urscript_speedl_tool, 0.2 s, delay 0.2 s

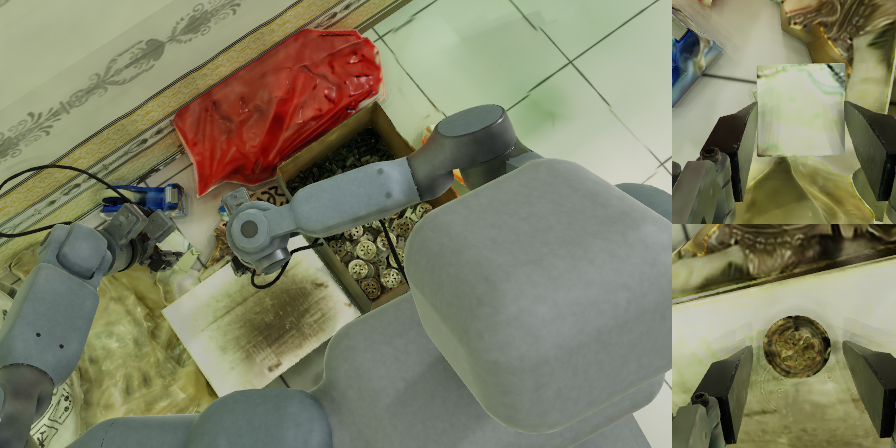R -148 1366 280, -10 99 3, 89 7 46, 52. L -306 1339 308, 28 93 26, 71 -2 -70, 46. Camera 1479, 0 97 25, 100 0 0

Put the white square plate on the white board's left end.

speedl(in_tool([0.017, 0.033, -0.118, -0.02, 0.00, -0.08]), a=5) # right
rq_move(121) # right
speedl(in_tool([-0.035, 0.105, -0.017, 0.13, 0.03, -0.28]), a=5) # left
rq_move(170) # left
